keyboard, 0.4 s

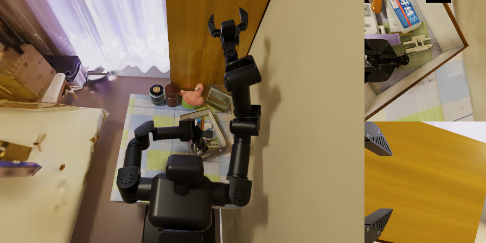R 200 536 819, -5 -13 99, 96 -27 2, 108. L 175 1354 490, 33 94 -7, -23 0 -97, 15. Camera 1429, 2 89 45, 100 -2 0

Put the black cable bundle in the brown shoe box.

L> d1 f13 s1 l1 z13
